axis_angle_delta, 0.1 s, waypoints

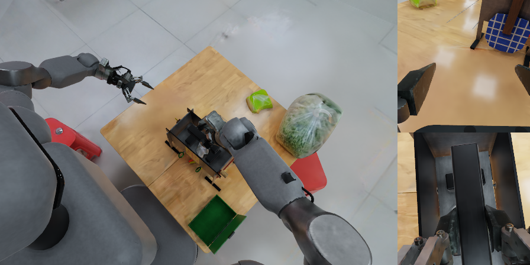R 420 58 210, -2 43 -90, 100 8 2, 32. L 403 412 123, 42 -82 -38, -88 -48 5, 87. Camera 171 -177 1111, 26 28 -93, 73 -68 0

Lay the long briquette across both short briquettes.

right position: -0.2 -0.1 -5.0; rotation: -0.24 0.82 -0.53 0.5; gripper: 2.1
left position: 0.0 0.0 0.0
